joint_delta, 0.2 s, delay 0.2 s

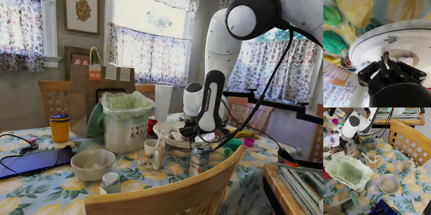R joints -11 51 -38 -119 -19 179 57, 393 -505 36, -5 -52 -85, 94 27 -22, 17. Camera 414 460 408, 15 -96 -22, -98 -18 8

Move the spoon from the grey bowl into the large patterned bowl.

R499491501495497496491539
